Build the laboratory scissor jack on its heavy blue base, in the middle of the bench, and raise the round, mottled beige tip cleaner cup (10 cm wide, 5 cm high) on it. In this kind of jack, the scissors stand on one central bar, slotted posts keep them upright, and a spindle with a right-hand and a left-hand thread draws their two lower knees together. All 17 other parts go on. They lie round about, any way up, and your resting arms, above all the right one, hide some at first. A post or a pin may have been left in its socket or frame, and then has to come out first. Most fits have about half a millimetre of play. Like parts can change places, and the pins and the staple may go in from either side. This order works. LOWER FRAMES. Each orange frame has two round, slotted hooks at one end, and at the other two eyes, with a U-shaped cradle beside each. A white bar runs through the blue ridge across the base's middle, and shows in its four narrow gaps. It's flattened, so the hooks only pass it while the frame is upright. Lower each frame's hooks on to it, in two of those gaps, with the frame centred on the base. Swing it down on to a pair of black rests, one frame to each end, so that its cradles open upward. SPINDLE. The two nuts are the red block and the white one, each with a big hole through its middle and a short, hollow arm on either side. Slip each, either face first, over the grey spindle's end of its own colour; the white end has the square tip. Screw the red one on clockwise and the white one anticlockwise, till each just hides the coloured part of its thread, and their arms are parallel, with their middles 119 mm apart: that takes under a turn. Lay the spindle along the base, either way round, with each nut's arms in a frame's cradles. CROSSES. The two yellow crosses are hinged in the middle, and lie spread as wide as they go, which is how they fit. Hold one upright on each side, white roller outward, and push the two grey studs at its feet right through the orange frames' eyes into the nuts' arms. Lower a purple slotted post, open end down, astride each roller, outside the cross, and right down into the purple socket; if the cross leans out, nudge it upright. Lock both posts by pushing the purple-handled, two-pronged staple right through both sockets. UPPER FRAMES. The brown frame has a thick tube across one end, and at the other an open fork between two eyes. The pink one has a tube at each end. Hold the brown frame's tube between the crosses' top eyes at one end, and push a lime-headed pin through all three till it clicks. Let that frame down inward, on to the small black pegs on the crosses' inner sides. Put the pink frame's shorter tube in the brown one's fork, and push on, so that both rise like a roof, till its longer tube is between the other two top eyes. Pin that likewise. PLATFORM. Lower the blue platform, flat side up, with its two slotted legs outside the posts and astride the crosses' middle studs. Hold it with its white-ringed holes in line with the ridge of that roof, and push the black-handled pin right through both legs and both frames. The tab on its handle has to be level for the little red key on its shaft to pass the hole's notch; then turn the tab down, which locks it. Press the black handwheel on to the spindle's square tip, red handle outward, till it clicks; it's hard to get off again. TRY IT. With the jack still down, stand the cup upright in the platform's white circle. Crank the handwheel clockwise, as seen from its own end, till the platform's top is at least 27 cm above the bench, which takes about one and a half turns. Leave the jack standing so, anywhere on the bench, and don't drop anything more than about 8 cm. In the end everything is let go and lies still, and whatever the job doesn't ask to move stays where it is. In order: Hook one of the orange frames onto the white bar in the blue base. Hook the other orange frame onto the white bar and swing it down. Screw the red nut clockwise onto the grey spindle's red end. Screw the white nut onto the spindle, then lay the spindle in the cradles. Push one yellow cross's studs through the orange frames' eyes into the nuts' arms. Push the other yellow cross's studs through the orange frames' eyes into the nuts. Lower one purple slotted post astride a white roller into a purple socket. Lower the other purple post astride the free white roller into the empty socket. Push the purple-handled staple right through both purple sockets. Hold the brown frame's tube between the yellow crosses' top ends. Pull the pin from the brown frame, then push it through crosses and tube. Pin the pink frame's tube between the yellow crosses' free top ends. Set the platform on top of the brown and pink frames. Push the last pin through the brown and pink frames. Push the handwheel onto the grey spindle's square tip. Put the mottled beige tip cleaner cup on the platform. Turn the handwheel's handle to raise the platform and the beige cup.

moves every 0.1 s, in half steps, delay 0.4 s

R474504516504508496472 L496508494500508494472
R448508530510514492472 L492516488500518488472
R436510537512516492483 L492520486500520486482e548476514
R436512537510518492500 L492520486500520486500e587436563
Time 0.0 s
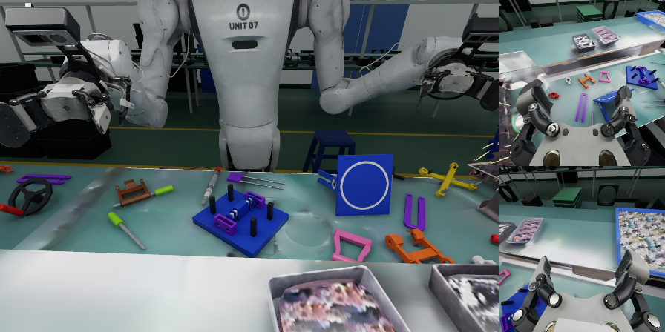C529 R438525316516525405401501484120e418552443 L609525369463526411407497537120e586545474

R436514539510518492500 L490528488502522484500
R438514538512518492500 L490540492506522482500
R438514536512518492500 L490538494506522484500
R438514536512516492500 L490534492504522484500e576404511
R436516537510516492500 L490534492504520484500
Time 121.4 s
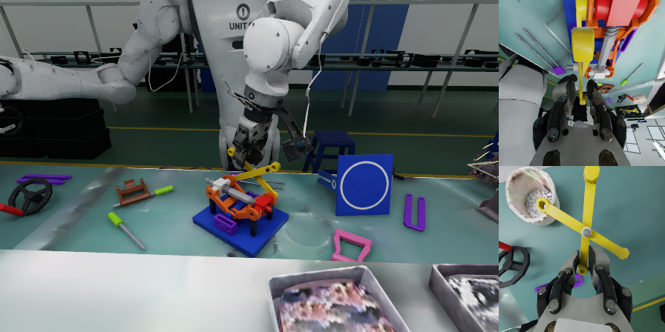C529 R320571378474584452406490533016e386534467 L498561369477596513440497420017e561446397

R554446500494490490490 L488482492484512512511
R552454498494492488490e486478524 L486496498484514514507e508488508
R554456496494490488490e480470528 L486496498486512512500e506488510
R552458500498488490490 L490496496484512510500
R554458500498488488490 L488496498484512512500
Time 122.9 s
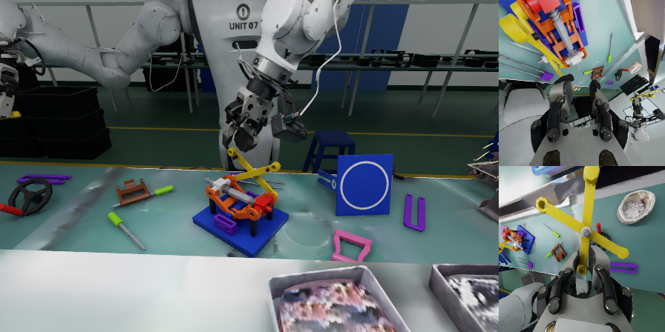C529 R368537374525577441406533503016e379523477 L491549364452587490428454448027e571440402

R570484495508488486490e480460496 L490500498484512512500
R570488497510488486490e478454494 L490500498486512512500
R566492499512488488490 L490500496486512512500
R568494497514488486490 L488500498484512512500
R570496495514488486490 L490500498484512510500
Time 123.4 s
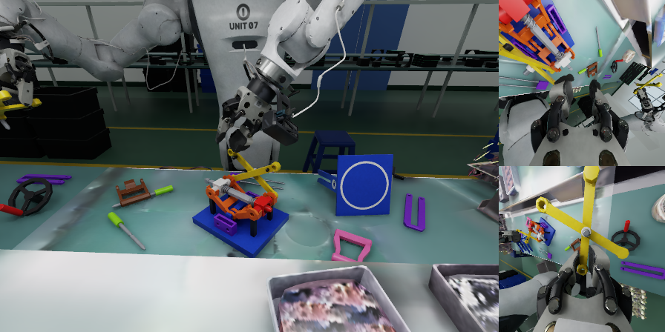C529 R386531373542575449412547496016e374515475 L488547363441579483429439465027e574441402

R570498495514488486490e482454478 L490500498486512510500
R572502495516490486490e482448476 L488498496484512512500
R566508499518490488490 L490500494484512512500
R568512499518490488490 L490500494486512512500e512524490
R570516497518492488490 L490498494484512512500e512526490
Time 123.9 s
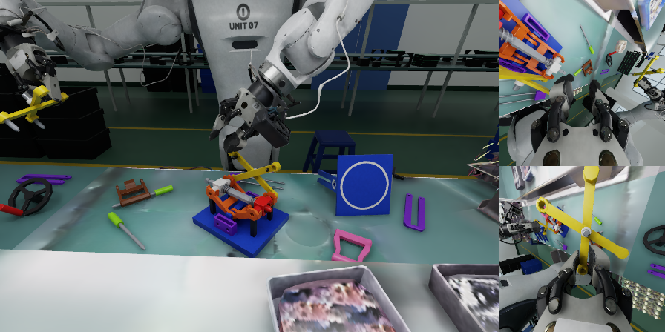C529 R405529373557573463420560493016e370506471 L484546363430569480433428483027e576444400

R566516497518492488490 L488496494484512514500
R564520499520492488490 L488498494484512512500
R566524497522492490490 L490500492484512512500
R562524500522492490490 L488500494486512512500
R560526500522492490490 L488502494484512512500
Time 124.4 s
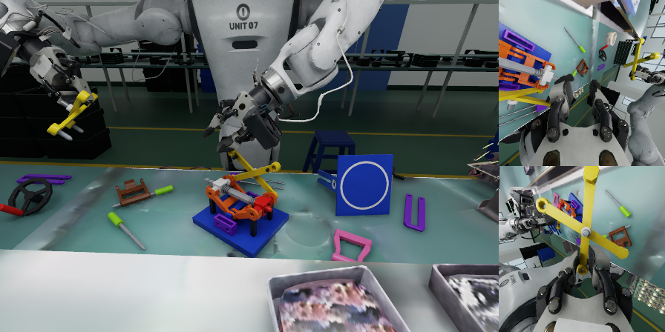C529 R423531372569569479429570497016e367495462 L481545362420557480441419503027e578449398

R562532500522494490490 L488500494482512512500
R558534500522494492490 L490500494486512510500
R554540502522494492490 L488500494486512512500
R552542500520496494490 L488500494484512512500
R546542502518496494490 L492502496488510508500
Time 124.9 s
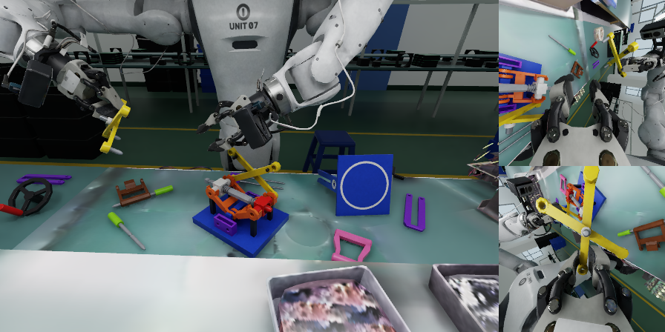C529 R440536371577563495437578507016e367483448 L477543361412544482453415522027e577454396

R534530502512496496490 L494502496490506506500
R514516500506498498490 L488500496484510512500
R504504498 L482498496478518516500
L482498492478518518500e504556488
L482496490476518518500e506560490
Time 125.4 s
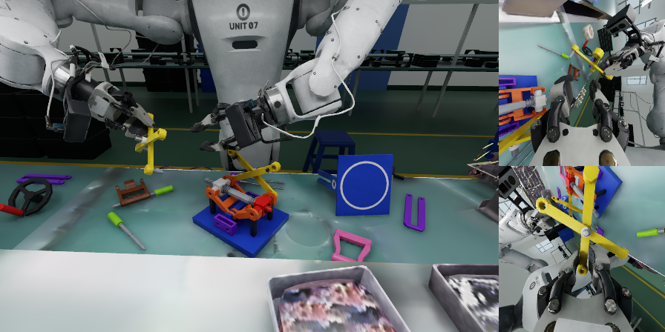C529 R452544372581558508442580517016e371476434 L475542359407534485463415537027e576460393

L484496488478514518500
L484496490482512514500
L486498496486512512500
L488498494486512512500
L488500494486510512500
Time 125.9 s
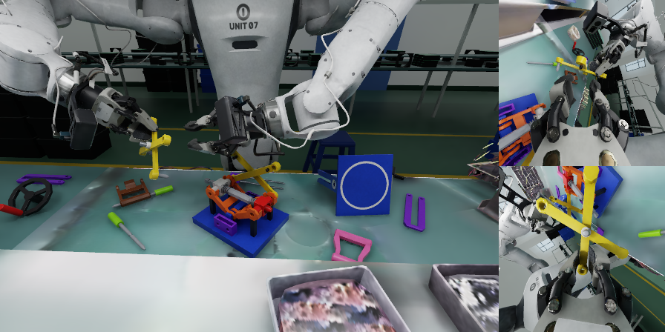C529 R453545371582557509442580517016e372476431 L471541358401517496484421559027e575470391

L486498494486510512500
L490498496490508508500
L496500496
hold
hold
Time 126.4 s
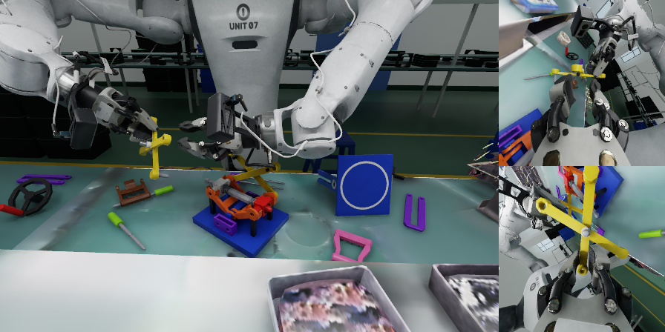C529 R453545371582557509442580517016e372476431 L468540358400506506500429570027e572478390

hold
L480508502508504504500
L468514500514506508500
L466518502514506508500
L482506494510500506500
L484504500
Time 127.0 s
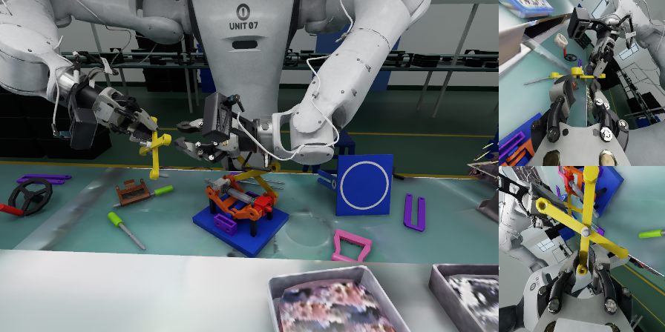C529 R453545371582557509442580517016e372476431 L466540357400503508503428570027e571482389

L482502500
L482502502
L492502500
L494502498
L490502498
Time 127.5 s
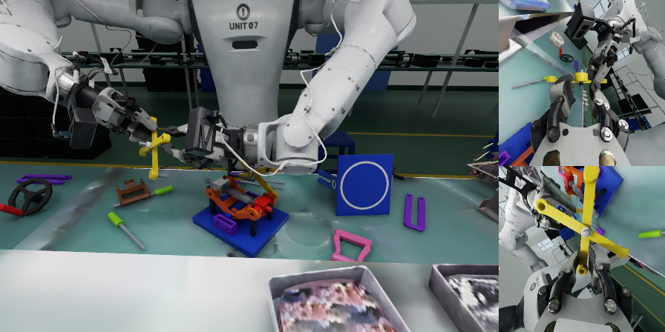C529 R453545371582557509442580517016e372476431 L460542358400501509506424565027e567488389

L488502500
L488502502
L490502500
L494502500500500502472
L500502498500500502472
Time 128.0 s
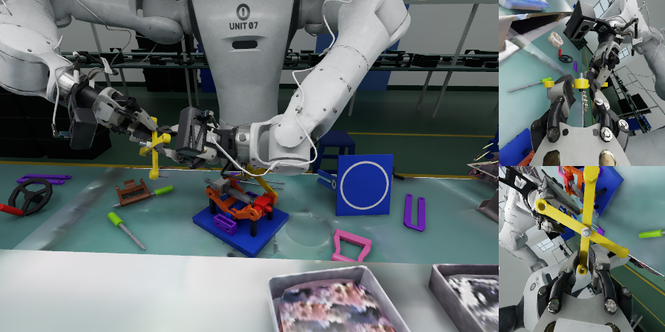C529 R453545371582557509442580517016e372476431 L457542358400500510506424565027e564489389

L502504500500502500485
L502504500500502500486
L502504500500502500486
L502504500500502500486
hold
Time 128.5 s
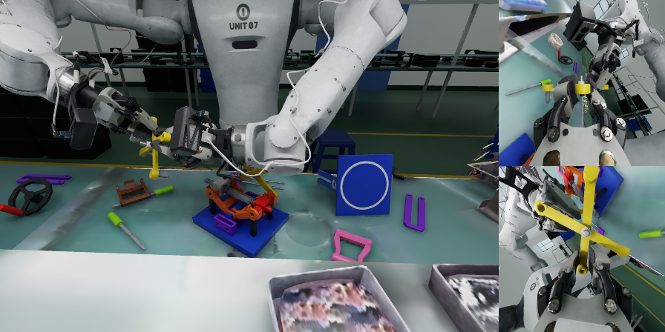C529 R453545371582557509442580517016e372476431 L455542358400500509506424565014e563489389

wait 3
R500500500500500500514
R500500500500500500514
R500500500500500500511
L500496498
L500496498
L498496498
hold
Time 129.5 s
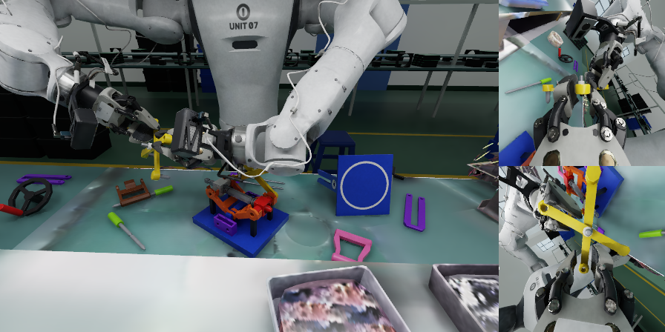C529 R453545371582557509442580517028e372476432 L456543358401501510506424565014e563489389

R474482496
R450466494500500502500
R450468488
R446490494500502514531 L522494480506492492490
R436510501500500526531 L544490460510484482490
R454508500500500518519 L542490468506488486490
R458516504498500520500 L540500472508490486490
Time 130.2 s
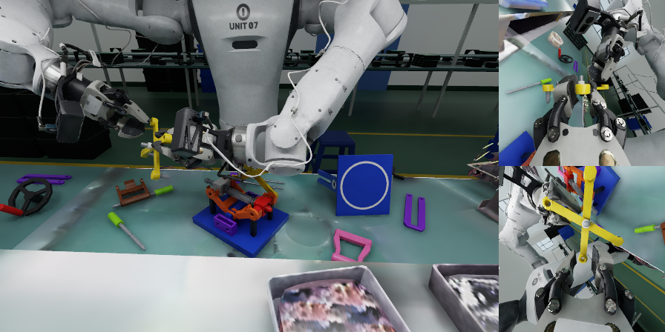C529 R446540371581558509442580517028e371476434 L456543358400501510506424565014e564487389

R446530510498496530500 L550512464514486482490
R462520510500496520500 L542506470508488488490
R464518510500496520500 L540514474508488488490
R450528514500494526500 L546528468514484484490
R460520512498494520500e502484504 L542522470510488488490e524496506
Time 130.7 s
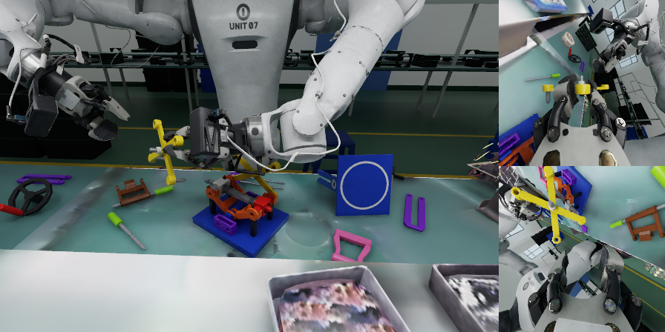C529 R432544372566575510425564515058e370475438 L466542348401514498487419557014e569480389

R460518512498492518500e502482504 L538526472508488490490e520504504
R450520512498490524500 L544538466512484488490
R456520512498490522500 L544538468512486488490
R456518514498488520500 L542544472510486490490
R450518518498486520500 L544550472512484492490
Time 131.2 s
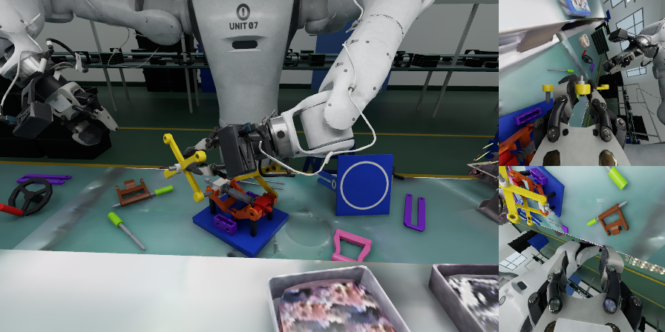C529 R421549374550586512414549510058e369473439 L475547341404525488472417548014e575477390

R454516516498488518500 L542550476512486492490
R448516518496484518500e500482510 L538532502506492494490e504494502
R438518520496480522500e502480512 L536516526e512478504
R454510512498486518500 L526508526
R456508514498484514500 L512504510
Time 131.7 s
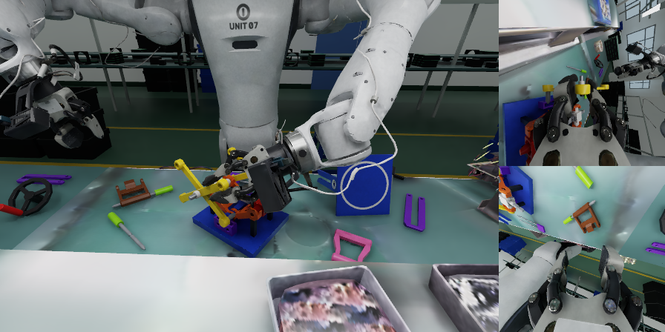C529 R408554377531594514405531499058e369471441 L485558333409535479459415534014e577479391

R438512518496476518500
R458510516496486512500e502480512
R460508514496484510500e504470512
R434508517496474516500
R456508512498484510500 Le490490498
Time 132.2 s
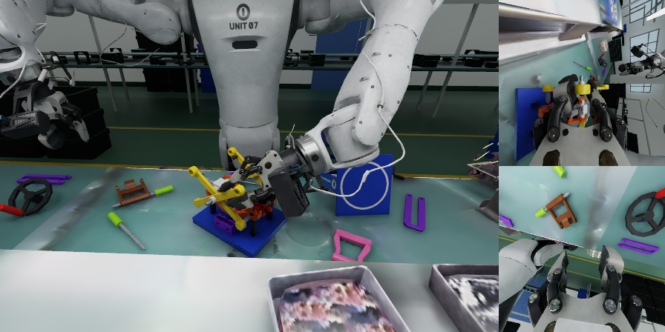C529 R393557381512598514403514480058e369469444 L490560336410537478458416533014e579477391

R460508514496482508500 Le490490498
R442510518494470512500e508466518
R438512520496468510500e512454516
R430508521496468514500
R438512518496468508500
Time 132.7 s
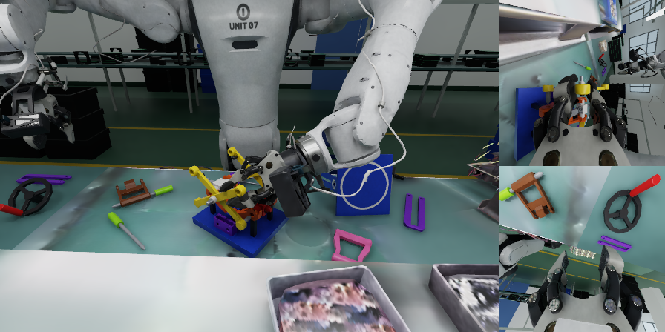C529 R381559384499599511408504462058e369466448 L490560336410537478458416533014e578477391

R444512520496468506500
R448514518496468504500
R454516518496466502500
R458520518496466500500
R460524520498466500500
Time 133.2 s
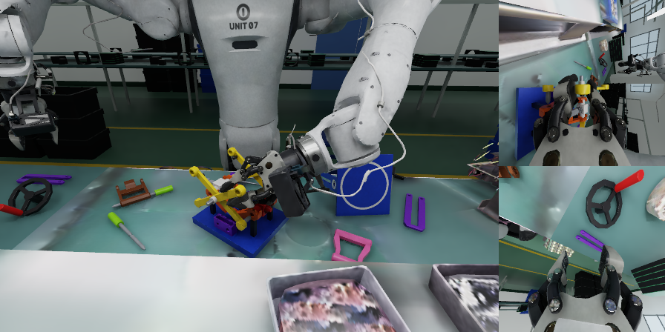C529 R366561388489599504424494435058e370460454 L490561337410537478458416533014e578476391

R466528520500468498500
R474530520500468496500
R480534522502466494500
R484538524502466492500
R488540524504468492500
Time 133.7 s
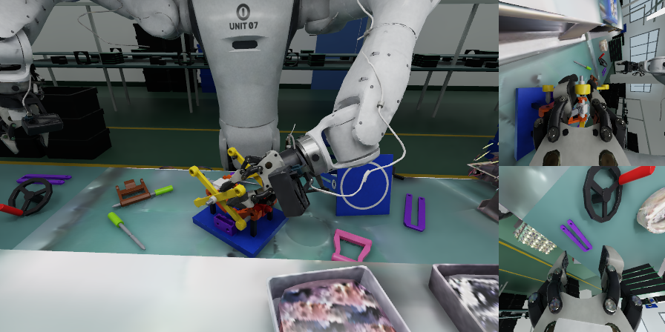C529 R356566391488599497450492414058e370459459 L490560337410537478458416533014e577476391

R492538524506474494500e500500482
R496530518504482494500e504490476
R496524520506486498500
R498522516504488498500
R504520510504490496500
